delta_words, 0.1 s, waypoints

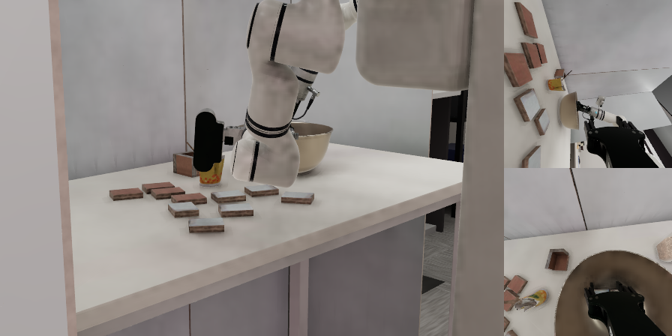R 36 279 1535, -40 90 15, 66 17 73, 62. L 17 154 1244, 2 -11 99, 10 -99 -11, 61. Camera 326, 0 21 98, 100 0 0

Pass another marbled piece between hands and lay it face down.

R left 7 down 9 away 1 tipnear 1 tipleft 1 open 1 L left 1 tipaway 0 open 1
